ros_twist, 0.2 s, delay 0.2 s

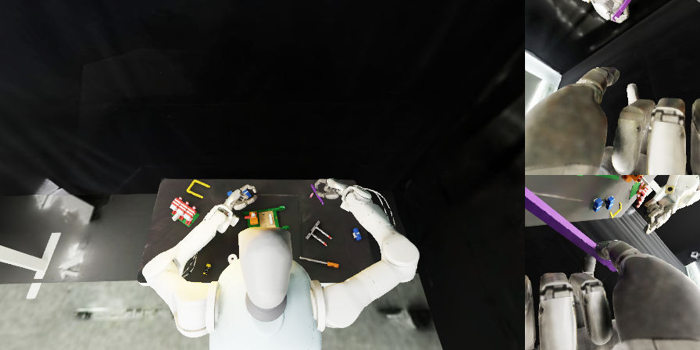R 541 -271 226, 6 77 -63, -99 13 7, 8, tips -32 -88 197, -30 -100 197, -18 -76 102, 2 -77 94, 20 -85 82. L 518 32 237, 12 -99 -6, 97 13 -20, 21, tips -44 85 194, -44 113 194, -20 77 100, 0 79 94, 18 86 83. Camera -91 25 1366, 54 -2 -84, -2 -100 1

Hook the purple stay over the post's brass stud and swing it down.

right_twist: {linear: {x: -0.014, y: 0.102, z: 0.088}, angular: {x: 1.24, y: 0.55, z: -0.67}}
right_gripper: {position: 0.000}
right_thumb: {thumb_x: 0.000, thumb_y: 0.000, thumb_z: 0.000}
right_index: {index_x: 0.000, index_y: 0.000, index_z: 0.000}
right_middle: {middle_x: 0.000, middle_y: 0.000, middle_z: 0.000}
right_ring: {ring_x: 0.000, ring_y: 0.000, ring_z: 0.000}
right_little: {little_x: 0.000, little_y: 0.000, little_z: 0.000}
left_twist: {linear: {x: 0.000, y: 0.000, z: 0.000}, angular: {x: 0.00, y: 0.00, z: 0.00}}
left_gripper: {position: 0.023}
left_thumb: {thumb_x: 0.000, thumb_y: 0.000, thumb_z: 0.000}
left_index: {index_x: 0.000, index_y: 0.000, index_z: 0.000}
left_middle: {middle_x: 0.000, middle_y: 0.000, middle_z: 0.000}
left_ring: {ring_x: 0.000, ring_y: 0.000, ring_z: 0.000}
left_little: {little_x: 0.000, little_y: 0.000, little_z: 0.000}
